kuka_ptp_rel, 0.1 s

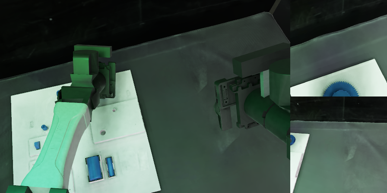R joints 1 72 71 -40 0 0, 340 -244 236, 76 1 -65, 1 -100 0, 73. L joints -22 146 126 -26 1 1, 579 13 30, 63 -27 -73, -39 -92 0, 48. Camera 182 -7 757, 41 -11 -91, -31 -95 -2

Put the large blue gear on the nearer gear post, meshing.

L: PTP_REL {A1 -0.01, A2 0.06, A3 0.06, A4 0.00, A5 -0.01, A6 -0.01}
L: GRIP(49.0)
